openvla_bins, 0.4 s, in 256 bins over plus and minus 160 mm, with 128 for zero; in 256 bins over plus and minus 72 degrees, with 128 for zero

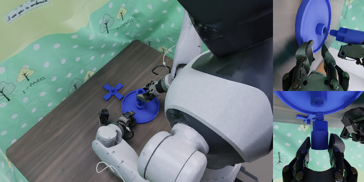R 25 16 1058, -69 29 66, -20 81 -55, 46. L -22 118 1071, 41 -32 85, 25 -86 -45, 17. Camera 1015, 0 -56 -83

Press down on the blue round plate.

128 132 132 129 127 127 1 128 128 128 128 128 128 34
